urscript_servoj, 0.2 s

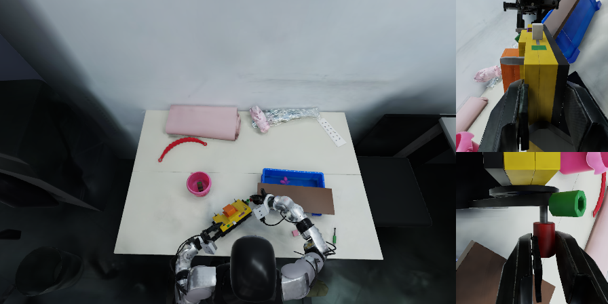R joints -50 -47 39 8 -17 -20 48, 324 -38 119, 30 68 -67, 56 44 70, 16. L joints 12 18 9 5 9 -62 -43, 195 95 122, 60 -80 -1, -60 -45 -66, 28. Camera 15 51 1146, 47 3 -88, 4 -100 -1
servoj([-0.8662, -0.8191, 0.6783, 0.1320, -0.2929, -0.3577, 0.8386]) # right
rq_move(205) # right
servoj([0.2090, 0.3133, 0.1529, 0.0951, 0.1528, -1.0765, -0.7563]) # left
rq_move(166) # left

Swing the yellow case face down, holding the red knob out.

servoj([-0.8667, -0.8222, 0.6755, 0.1324, -0.2955, -0.3523, 0.8376]) # right
rq_move(255) # right
servoj([0.1659, 0.2268, 0.2923, 0.1726, 0.4114, -1.2920, -0.6601]) # left
rq_move(202) # left
